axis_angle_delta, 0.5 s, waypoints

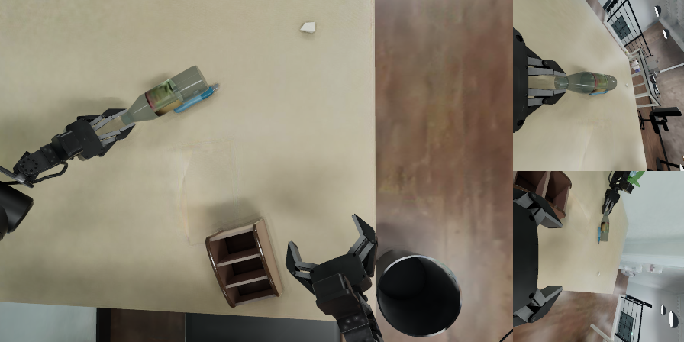R 390 -202 177, 80 32 -52, 42 -90 8, 106. L 596 227 39, 52 -64 -57, -86 -41 -31, 26. Camera 458 -196 845, 3 15 -99, 1 -99 -15

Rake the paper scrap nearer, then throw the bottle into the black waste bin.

right position: 5.8 4.9 -3.5; rotation: -0.22 -0.31 0.93 33.3; gripper: 10.0
left position: -7.1 -3.3 -0.2; rotation: 0.01 0.01 -1.00 20.3; gripper: 0.0
